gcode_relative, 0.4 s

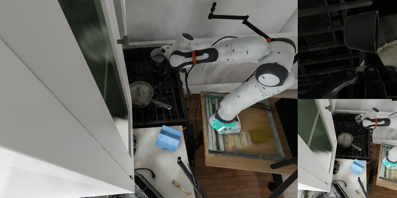R 474 -187 213, 41 8 -91, -5 100 7, 2. Camera 464 556 1129, 5 -51 -86, -99 -10 0

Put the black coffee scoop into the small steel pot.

G91 G1 X-1.6 Y-111.3 Z-14.3 A-2.1 B1.3 C-11.8 S0.0
